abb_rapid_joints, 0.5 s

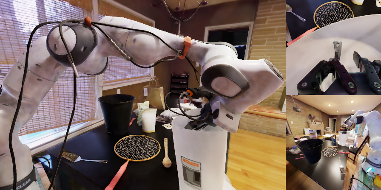R joints -31 38 -25 -74 44 80 46, 524 -357 266, 13 65 -75, 97 -23 -3, 40. Camera 8 -600 539, 70 68 -22, 70 -71 1
MoveAbsJ [-31.0,38.2,-24.6,-74.0,44.2,79.7,46.4], vmax, fine, tool0;
g_MoveTo 39.8;

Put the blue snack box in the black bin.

MoveAbsJ [-31.0,37.6,-24.5,-74.8,44.1,79.8,46.1], vmax, fine, tool0;
g_MoveTo 39.5;
